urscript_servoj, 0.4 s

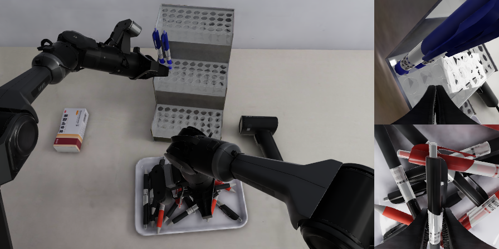R joints 53 123 -83 -8 63 -44, 250 -10 46, 2 -14 -99, 98 20 -1, 13. L joints -5 129 -99 -64 57 53, 504 95 165, 29 -78 -56, -52 -62 59, 0. Camera 12 5 718, 52 4 -85, 4 -100 -2
servoj([0.9227, 2.1452, -1.4417, -0.1397, 1.1071, -0.7661]) # right
rq_move(222) # right
servoj([-0.0859, 2.2556, -1.7287, -1.1243, 0.9991, 0.9169]) # left
rq_move(255) # left

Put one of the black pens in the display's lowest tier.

servoj([0.9228, 2.1086, -1.4760, -0.1336, 1.1561, -0.7787]) # right
rq_move(255) # right
servoj([-0.0865, 2.2689, -1.7405, -1.0930, 1.0047, 0.8989]) # left
